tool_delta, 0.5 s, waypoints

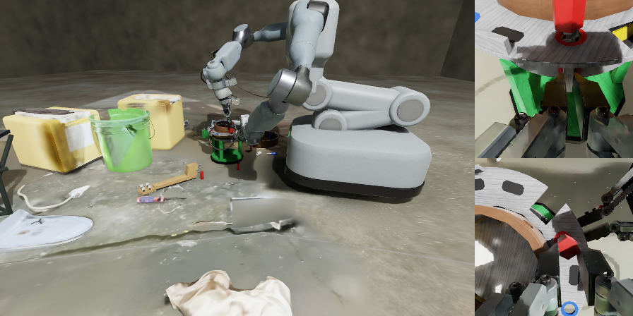R -35 370 1295, 25 97 1, 0 1 -100, 15. L -30 453 1289, -34 44 83, 93 3 37, 7. Camera 603, 0 40 92, 100 0 0

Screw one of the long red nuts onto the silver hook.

R502498495500500500485 L503500500500501500493
